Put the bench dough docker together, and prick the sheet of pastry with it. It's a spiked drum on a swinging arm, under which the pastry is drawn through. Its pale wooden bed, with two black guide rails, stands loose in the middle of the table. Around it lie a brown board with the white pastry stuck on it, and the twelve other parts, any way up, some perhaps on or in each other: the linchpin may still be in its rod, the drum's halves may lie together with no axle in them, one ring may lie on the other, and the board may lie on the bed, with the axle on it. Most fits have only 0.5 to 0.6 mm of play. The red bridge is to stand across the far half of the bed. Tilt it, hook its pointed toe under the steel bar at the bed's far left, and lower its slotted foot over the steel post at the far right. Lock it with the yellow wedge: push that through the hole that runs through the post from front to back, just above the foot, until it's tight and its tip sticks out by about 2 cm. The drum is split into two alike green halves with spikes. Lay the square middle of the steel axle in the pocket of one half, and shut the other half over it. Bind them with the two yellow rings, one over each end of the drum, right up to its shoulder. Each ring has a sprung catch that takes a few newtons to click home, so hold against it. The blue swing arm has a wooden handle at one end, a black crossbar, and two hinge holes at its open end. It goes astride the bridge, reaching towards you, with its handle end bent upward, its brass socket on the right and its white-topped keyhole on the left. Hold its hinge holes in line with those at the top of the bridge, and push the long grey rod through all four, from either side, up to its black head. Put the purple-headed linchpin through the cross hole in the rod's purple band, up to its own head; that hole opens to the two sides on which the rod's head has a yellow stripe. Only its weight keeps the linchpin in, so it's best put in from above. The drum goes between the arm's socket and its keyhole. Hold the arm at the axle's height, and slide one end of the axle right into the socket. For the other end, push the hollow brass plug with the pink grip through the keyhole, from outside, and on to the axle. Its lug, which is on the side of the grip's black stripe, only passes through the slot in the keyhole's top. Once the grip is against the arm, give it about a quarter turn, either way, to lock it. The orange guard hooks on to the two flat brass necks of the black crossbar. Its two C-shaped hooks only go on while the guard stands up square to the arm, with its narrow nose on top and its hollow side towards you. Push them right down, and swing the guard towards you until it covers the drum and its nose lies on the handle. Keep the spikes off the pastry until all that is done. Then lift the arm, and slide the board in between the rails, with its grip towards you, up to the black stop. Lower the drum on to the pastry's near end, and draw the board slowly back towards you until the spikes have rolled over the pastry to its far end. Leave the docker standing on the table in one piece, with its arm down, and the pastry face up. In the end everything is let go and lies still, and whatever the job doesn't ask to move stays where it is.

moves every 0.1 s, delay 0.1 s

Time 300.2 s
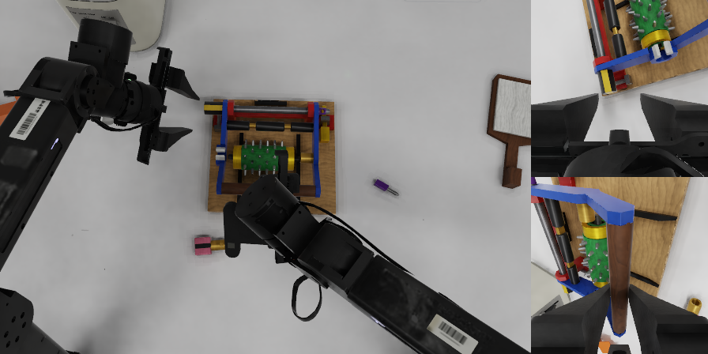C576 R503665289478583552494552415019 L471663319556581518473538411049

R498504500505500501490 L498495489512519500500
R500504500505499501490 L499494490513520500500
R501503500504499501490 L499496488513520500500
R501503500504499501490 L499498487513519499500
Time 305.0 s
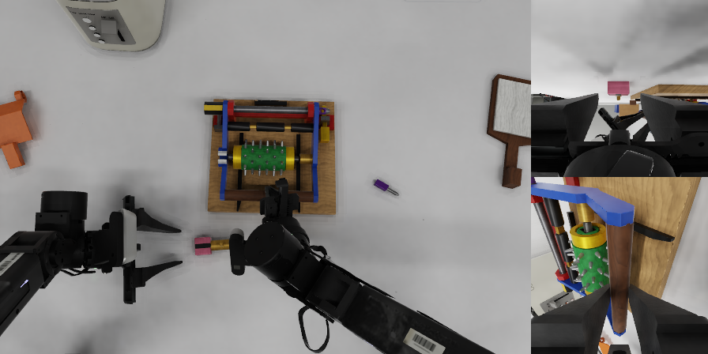C576 R503675289477565572495573432019 L466682265584554506493501600049

L501498499
hold
hold
hold
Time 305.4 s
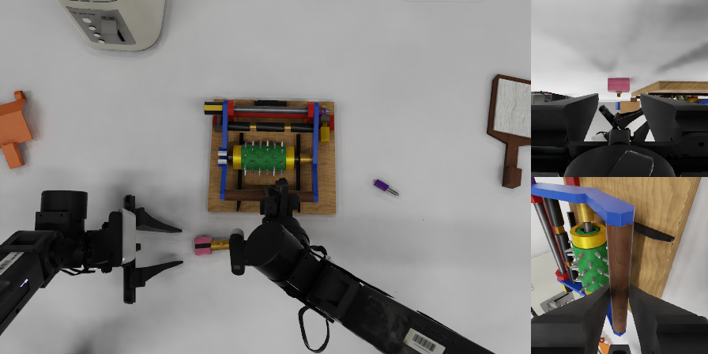C576 R503675289477565572495573432019 L466682264585552505493500600049

L506503500
L512507501
L514508503
L512508505
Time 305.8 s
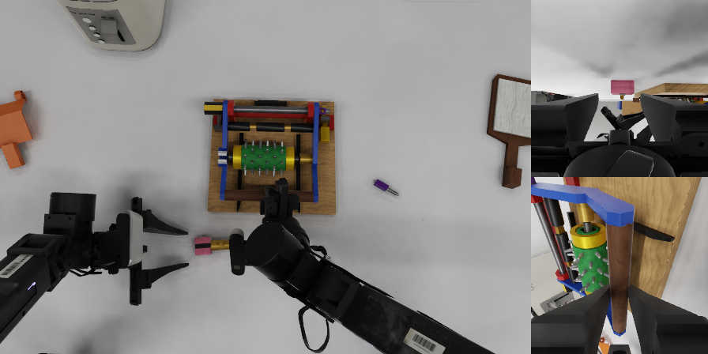C576 R503675289477565572495573432019 L469683264586551504495501600049

L509508505
L507507504
L506506504
L505505504
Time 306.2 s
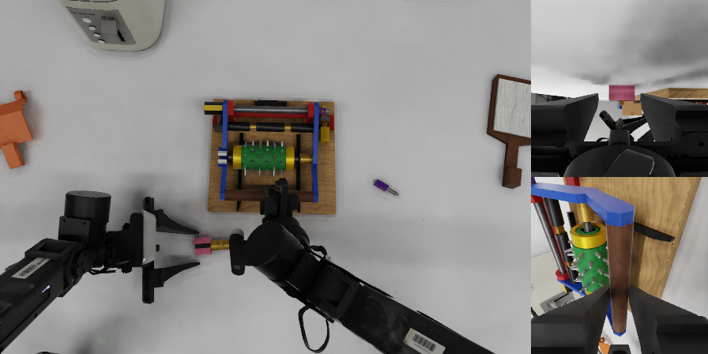C576 R503675289477565572495573432019 L473685264586551504495501600049

L505505503
L506506503
L504505503
L501503504
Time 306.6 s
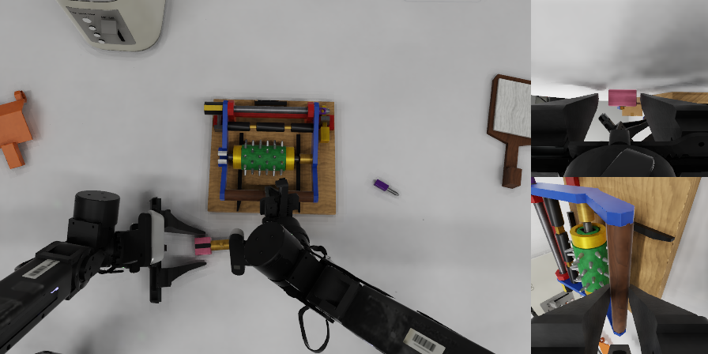C576 R503675289477565572495573432019 L475686264586551504495501600049

L500502503
L499502502
L499502502
L499502502
